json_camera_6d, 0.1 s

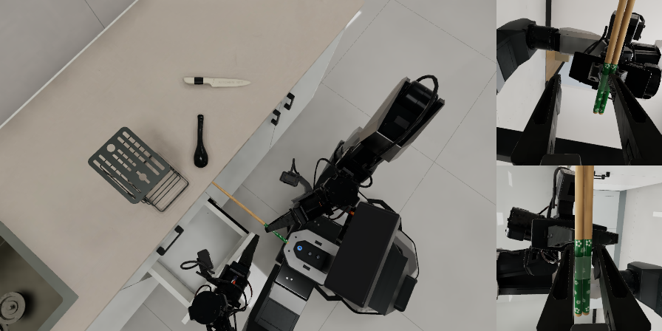R 52 147 676, -89 46 2, 7 8 100, 14. L 16 183 689, 47 -79 38, 2 -42 -91, 43. Camera 802, 0 -23 -97
{"right": {"position": [0.052, 0.147, 0.676], "rotation": [-0.455, -0.885, 0.097, 0.065, 0.075, 0.995], "gripper": 0.014}, "left": {"position": [0.016, 0.183, 0.689], "rotation": [-0.880, -0.436, 0.187, 0.017, -0.422, -0.906], "gripper": 0.043}}

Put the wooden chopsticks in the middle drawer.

{"right": {"position": [0.064, 0.154, 0.673], "rotation": [-0.492, -0.859, 0.142, 0.060, 0.129, 0.990], "gripper": 0.000}, "left": {"position": [0.018, 0.176, 0.669], "rotation": [-0.866, -0.488, 0.113, 0.068, -0.337, -0.939], "gripper": 0.042}}
